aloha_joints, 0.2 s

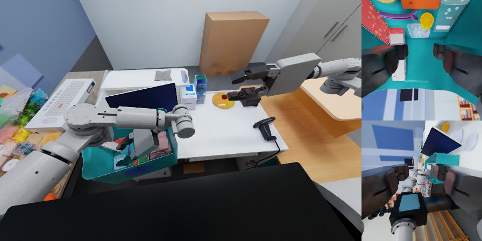R joints -25 10 17 -87 166 78 -7, 428 -278 424, 7 98 -20, -2 -20 -98, 83. L joints 7 113 18 -65 -98 125 -11, 325 296 101, -11 78 -61, -99 -14 0, 83. Torso joints 274. Base. Head -8 54. Camera 62 -10 751, 58 -8 -81, -14 -99 0
[0.129, 1.978, 0.317, -1.134, -1.706, 2.186, -0.187, 0.81, -0.434, 0.176, 0.303, -1.518, 2.894, 1.366, -0.122, 0.82, 0.274, 0.000, 0.000, 0.000, -0.148, 0.948]

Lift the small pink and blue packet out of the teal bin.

[0.167, 1.925, 0.353, -1.193, -1.675, 2.146, -0.207, 0.81, -0.434, 0.176, 0.303, -1.518, 2.894, 1.366, -0.122, 0.82, 0.274, 0.000, 0.000, 0.000, -0.149, 0.948]
